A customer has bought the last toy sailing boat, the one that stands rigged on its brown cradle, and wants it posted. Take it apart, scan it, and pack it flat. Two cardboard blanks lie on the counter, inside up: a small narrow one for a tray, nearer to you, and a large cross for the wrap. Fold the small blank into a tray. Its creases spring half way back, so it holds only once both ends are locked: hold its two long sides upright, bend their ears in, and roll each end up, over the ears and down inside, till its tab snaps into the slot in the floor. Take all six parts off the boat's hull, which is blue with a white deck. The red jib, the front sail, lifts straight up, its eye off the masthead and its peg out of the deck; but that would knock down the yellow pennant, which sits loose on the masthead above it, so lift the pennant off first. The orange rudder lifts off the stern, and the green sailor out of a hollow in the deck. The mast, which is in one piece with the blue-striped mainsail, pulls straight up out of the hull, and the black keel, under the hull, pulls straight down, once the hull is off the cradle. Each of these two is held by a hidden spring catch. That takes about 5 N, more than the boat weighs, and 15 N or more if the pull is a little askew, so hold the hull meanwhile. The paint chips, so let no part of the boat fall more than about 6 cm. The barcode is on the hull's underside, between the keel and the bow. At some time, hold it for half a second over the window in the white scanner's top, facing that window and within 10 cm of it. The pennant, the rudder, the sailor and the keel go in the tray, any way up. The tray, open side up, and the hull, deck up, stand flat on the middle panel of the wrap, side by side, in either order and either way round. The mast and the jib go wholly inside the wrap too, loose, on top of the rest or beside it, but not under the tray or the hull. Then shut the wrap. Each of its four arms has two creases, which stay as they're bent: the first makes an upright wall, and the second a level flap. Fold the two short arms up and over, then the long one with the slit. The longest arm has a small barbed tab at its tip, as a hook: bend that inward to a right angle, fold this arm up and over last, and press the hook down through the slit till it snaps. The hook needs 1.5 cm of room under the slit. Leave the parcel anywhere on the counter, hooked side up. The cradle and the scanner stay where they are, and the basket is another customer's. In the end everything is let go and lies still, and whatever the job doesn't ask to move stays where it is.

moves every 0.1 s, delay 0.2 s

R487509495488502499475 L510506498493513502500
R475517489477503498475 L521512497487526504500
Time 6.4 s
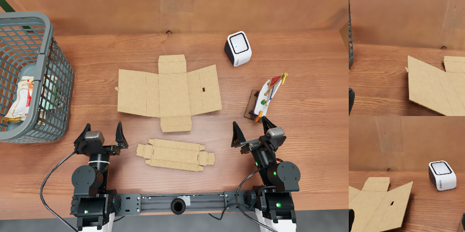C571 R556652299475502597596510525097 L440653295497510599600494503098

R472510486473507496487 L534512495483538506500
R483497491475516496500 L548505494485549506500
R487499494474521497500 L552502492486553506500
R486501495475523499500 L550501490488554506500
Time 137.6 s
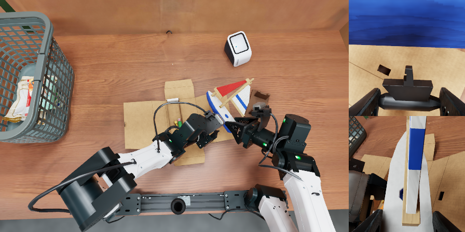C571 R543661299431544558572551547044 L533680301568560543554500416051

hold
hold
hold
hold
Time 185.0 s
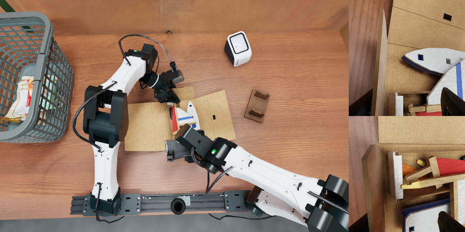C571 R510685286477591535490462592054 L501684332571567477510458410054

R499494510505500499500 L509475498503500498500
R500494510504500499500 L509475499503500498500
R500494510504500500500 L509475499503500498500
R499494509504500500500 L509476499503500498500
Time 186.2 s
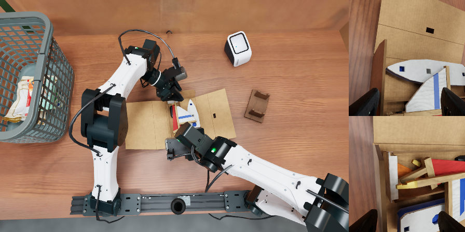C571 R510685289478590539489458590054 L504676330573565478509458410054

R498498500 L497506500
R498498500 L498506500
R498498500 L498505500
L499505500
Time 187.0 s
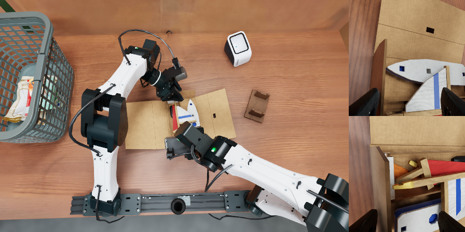C571 R509684290477589539489458590054 L504676330573565478509458409054

L501504489
L500500487499498500500
L501495486
L501495484
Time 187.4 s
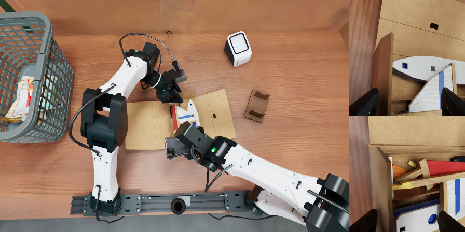C571 R509684290477589539489458590054 L504679330573565478510459409054

L502495486
L502495487497500500500
L503495488496500500500
L503495488496500500500
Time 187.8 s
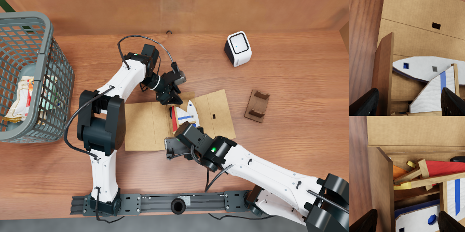C571 R509684289477589538489458590054 L503680329573566481512461409054

L503495488497500499500
L503495488497500499500
L504495489497501499500
R502500502 L505495491497501498500
R502500502 L505495492497501498500
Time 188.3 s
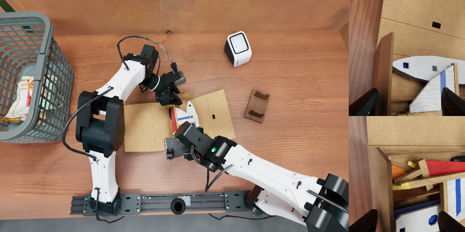C571 R509684289476590537489459591054 L503680328572567482513461409055

R502500502 L505495492497501498500
R502500502 L505495493497501498500
R502500502 L505495493497501498500
R502500502 L505495493497501498500
R502500502 L505495493497501498500
R502500502 L505495493497501498500
R502500502 L506495493498501498500
R502500502 L505495493498501498500
R502500502 L505495493497501498500
R503500503 L506495493498502497500
R503500503 L506495494498502497500
R503500503 L505495491498501497500
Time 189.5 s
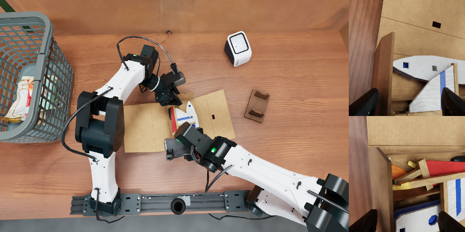C571 R509684288476590537488459591054 L502680328572567482514461409055

R502500503 L504495488498501497500
R503500503 L504495485498501497500
R503500503 L503495485497500497500
R502500502 L504497491
L503499498
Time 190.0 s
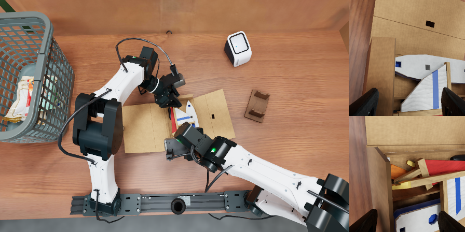C571 R509684289476590538488459590054 L502679325572567481513460409055

R500502497 L500499504
R499503494496499501500 L499498507504500500500
R499504493496499501500 L498497509504500499500
R498504493496498501500 L498497509505500499500
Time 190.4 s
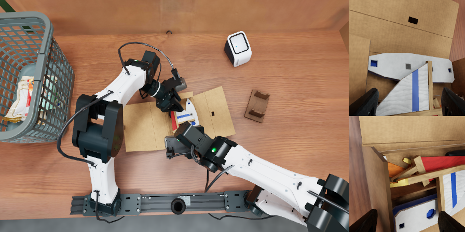C571 R509683291478588542490455589054 L504679321573565477512455412055

R498504493496498501500 L498497509504500499500
R499503494496499500500 L498497508504500500500
R499503495497499500500 L499497507504500500500
R499502496 L500497507504500500500
R499501498 L500498506503500500500
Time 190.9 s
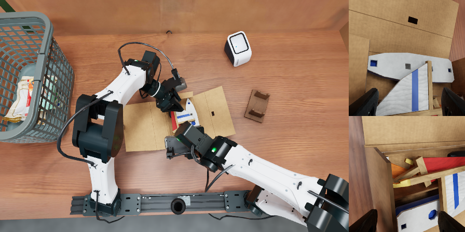C571 R509683290478589541490456589054 L504679321573565477512455412055

L500498505
L500499503
hold
hold
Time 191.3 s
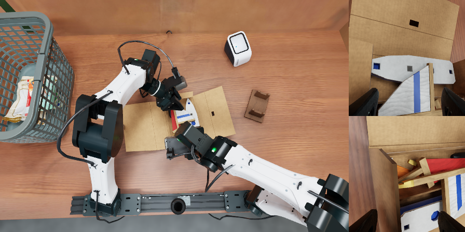C571 R509683290477589540489457590054 L504678322573565478512456411055

hold
hold
L498502503
L498503505
L498504507500498500500
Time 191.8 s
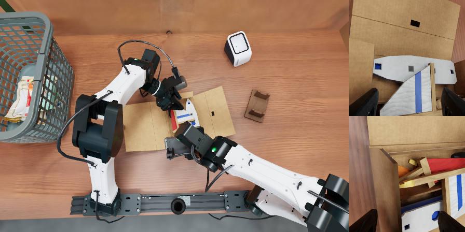C571 R509684290477589539489458590054 L504678322573565479512457411055

L497507507
L496510506497497500500
L496511507497497501500
L496515505496497501500
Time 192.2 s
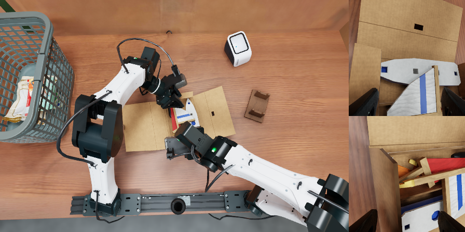C571 R509684290477589539489458590054 L504677324574565481512460409055

L497519502495497501500
L497520500494498501500
L497520497493498502500
L497520496492498502500
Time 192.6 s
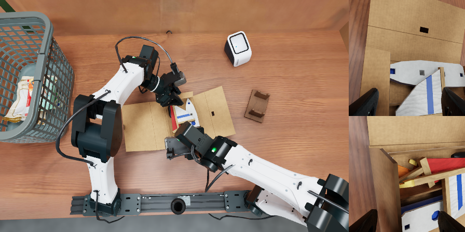C571 R509684290477589539489458590054 L504676327574565484512463408055

L497520496492498502500
L497519496492498502500
L497519496492498502500
L497516496493498501500
L498510497495499501500
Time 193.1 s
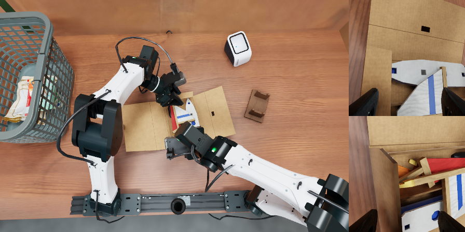C571 R509684290477589539489458590054 L504677327574565484513463408055

L499505497497499501500
L500505497
L500505496
L499505496
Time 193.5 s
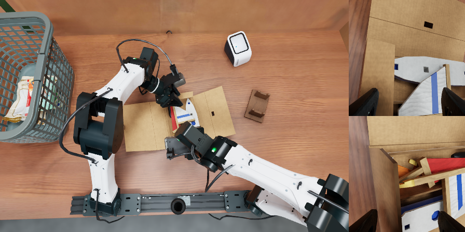C571 R509684290477589539489458590054 L503680327574565483514460410055

L499505496
L499505497
L499505496
L499505497
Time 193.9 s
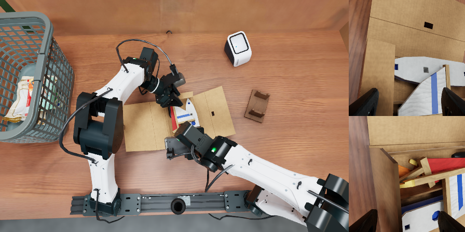C571 R509684290478589539489458590054 L503680327574565483515459410055

L499505497
L500503498
L500503498
L499503499
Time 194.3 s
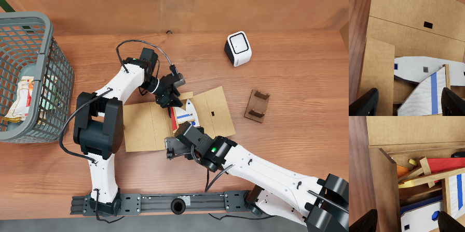C571 R509684290478589539489458590054 L503680326574564482515458410055

L499503500
L499502500
L499502501
L499502501
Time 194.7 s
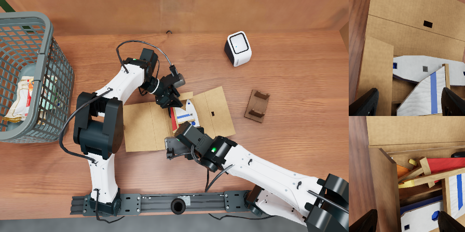C571 R509684290478589539489458590054 L503681326574564482515458410055

L499502501
hold
hold
hold
hold
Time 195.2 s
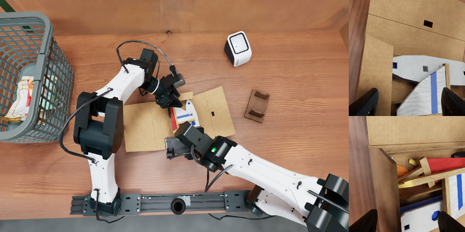C571 R509684290478589539489458590054 L503681326574564482515458411055

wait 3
L499493500
L498487500
R501499497500497500500 L497485506
R502498493500494500500 L498482515503500498500
R502495493500493500500 L500481525506500496500
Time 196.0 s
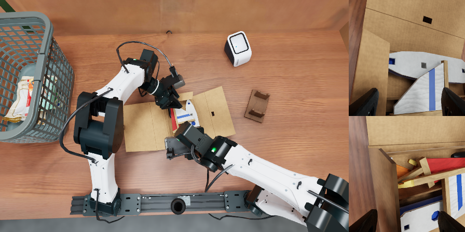C571 R509684290478589539489458590054 L502682325572566480516455412055

R502490492500493500500 L499481530507500496500
R501486494500495501500 L498487528508501495500
R499481497501496502500 L499494523508501495500
R496480502502497503500 L501501515507502495500
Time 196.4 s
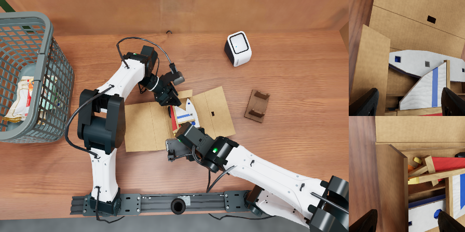C571 R510683288478590538486459590054 L501681327571567478518452414055

R496482503502497503500 L501506510506501496500
R497487505502497502500 L502504507506501496500
R498490507501498502500 L503502501505501496500
R498492505501498502500 L504500494503502496500
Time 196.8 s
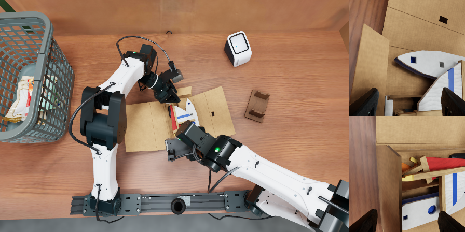C571 R510679288477590537484459590054 L501684332572567480518455412055

R499495502 L504495493503502496500
L505489497504501496500
L506482504506501494500
L507478506507501494500
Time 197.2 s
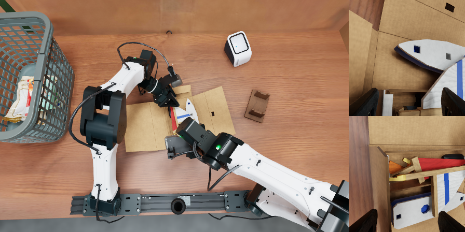C571 R509678290476589538485458590054 L499689329571568479519453414055

L508476507507501493500
L508476507507501493500
L508475507507501493500
L507475506506501493500
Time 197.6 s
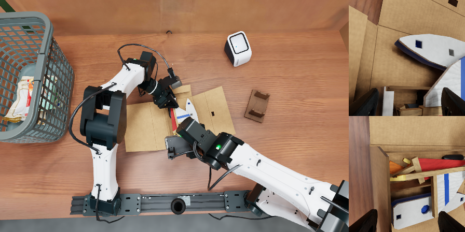C571 R509678290476590537484458589054 L499691328570568479519453414055

L507476505506501493500
L506478505505501494500
L504482503504501496500
L502490502503501498500
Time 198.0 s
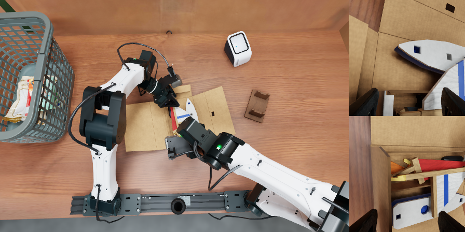C571 R509677290475589537483458589054 L500688330572567480518455412055

L501496501
hold
hold
hold
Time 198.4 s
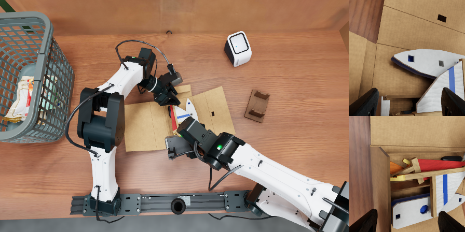C571 R509677290475589537483458589054 L501685330574565482516457411055

L500492501
L500485501
L502481505503501503500
L503480509505501506500
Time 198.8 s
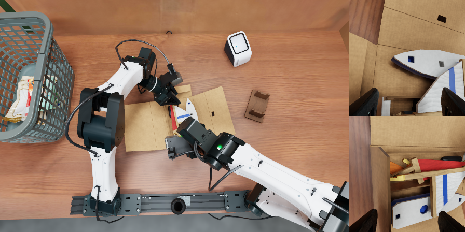C571 R509677290475589537483458589054 L501684330574565482516457411055

L506490517510503514500
L507500523514503521500
L508509528516503526500
L505519528515502530500
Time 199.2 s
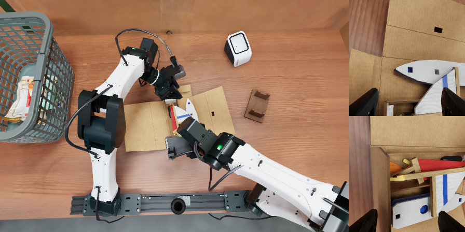C571 R509677290475589537483458589054 L503675334570570486515466407055

L499533526510500528500
L495546521506499526500
L490553513501498520500
L489551507498497514500
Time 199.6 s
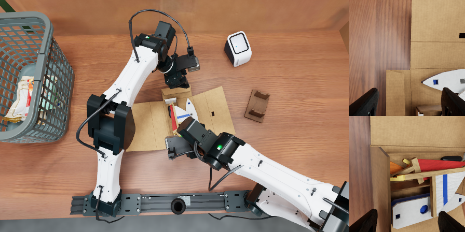C571 R509677290475589537483458589054 L509669343556583499514490402055

L490547504497498510500
L491548500495498508500
L491547496493498507500
L492544495493498507500
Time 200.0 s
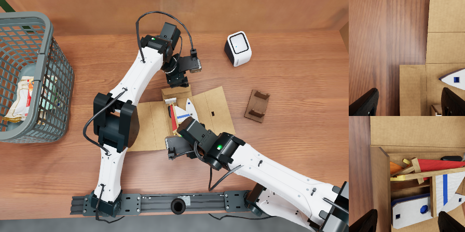C571 R509677290475589537483458589054 L508675347547588505516498401055

L492540495493498507500
L493538495493498507500
L493537495493499506500
L493537495493499506500
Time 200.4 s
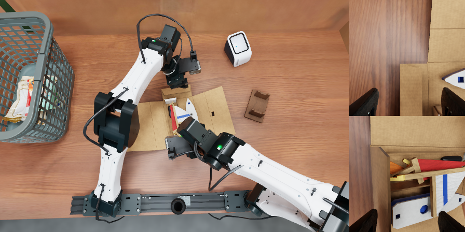C571 R509677290475589537483458589054 L508677347546588506516498401055

L494533495494499505500
L496520497496499504500
L498506500
L500498501
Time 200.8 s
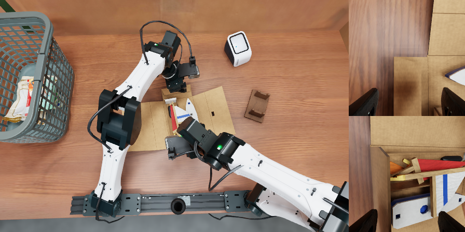C571 R509677290475589537483458589054 L506685346543590501517493402055

L501496501
L501496501
L501496501
L501496501
L501496501
L501497501
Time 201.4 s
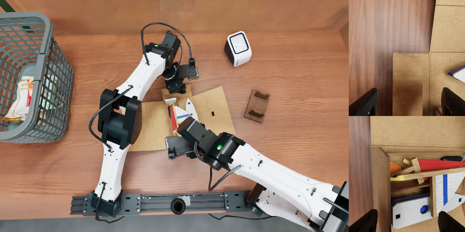C571 R509677290475589537483458589054 L505687345541591500517492402055

L501498501
hold
hold
hold
